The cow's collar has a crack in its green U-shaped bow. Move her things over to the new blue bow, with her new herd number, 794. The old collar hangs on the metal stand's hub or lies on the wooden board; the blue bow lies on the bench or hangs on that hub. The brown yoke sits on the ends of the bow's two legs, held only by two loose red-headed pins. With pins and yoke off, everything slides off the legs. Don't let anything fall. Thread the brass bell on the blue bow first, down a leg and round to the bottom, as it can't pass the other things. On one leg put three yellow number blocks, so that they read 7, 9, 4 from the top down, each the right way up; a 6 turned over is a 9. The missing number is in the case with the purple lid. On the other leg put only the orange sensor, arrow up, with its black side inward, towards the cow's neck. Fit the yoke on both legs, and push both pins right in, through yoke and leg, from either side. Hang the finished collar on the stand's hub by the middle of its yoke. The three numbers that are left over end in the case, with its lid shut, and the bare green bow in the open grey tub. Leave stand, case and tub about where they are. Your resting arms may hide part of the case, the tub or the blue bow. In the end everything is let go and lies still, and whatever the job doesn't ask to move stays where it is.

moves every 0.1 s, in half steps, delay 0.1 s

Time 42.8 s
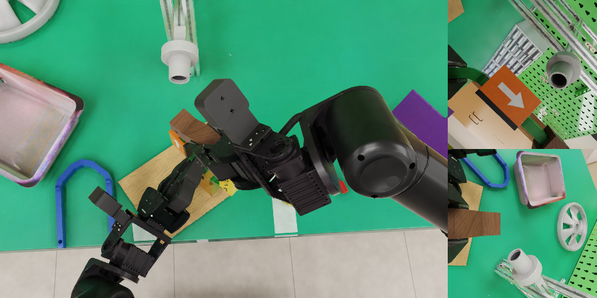C571 R493674315447571547566500575034e592652264 L490714321555486582552429453012e411685216

R500466502
R500460502
R500476502
R500482502
R500482502
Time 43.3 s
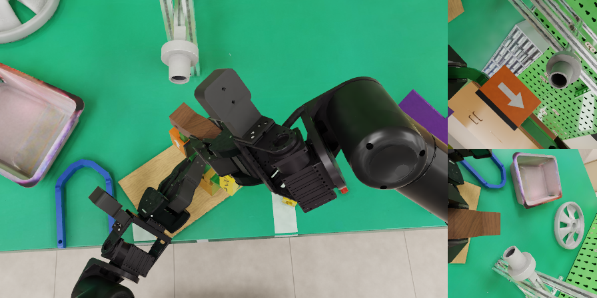C571 R494668315448571547567500575034e592648266 L491714321555486582552429453012e411685216

R498480502
R498482500
R498482500e504480504
R498482502e504480504
R502484502
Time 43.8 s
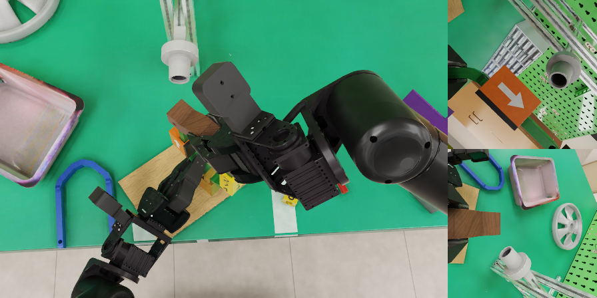C571 R493664315447571546566500575034e592645267 L491714321555486582552429453012e411685216

R502490502
R502496502
hold
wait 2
R525498521
R546498541
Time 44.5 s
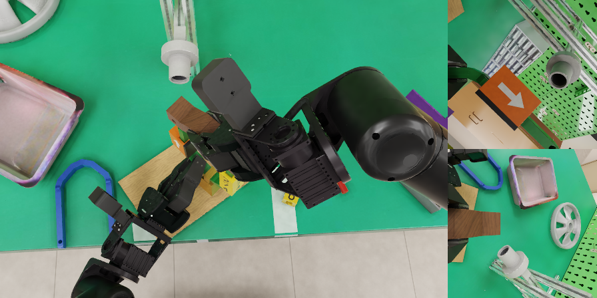C571 R494663315447571546566500575034e592644268 L490714321555486582552429453012e411685216

R561496558
R538496534
R530518528e525496487
R532542528e529504482
R546554537
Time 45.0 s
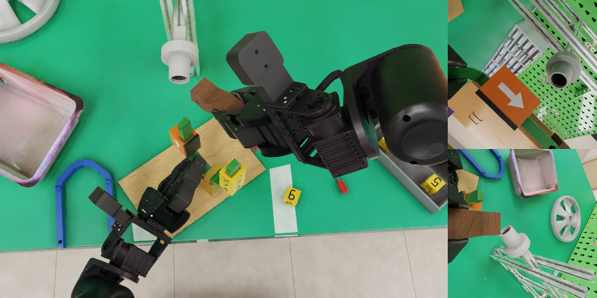C571 R504664325447571547566500575034e597643265 L490714321555486582552429453012e411685216

R527536520
R521540515 L504496496500510500490
R523552521 L508492494500520500490
R531568522 L508488496500522500490
R520548509 L506490500500514500490
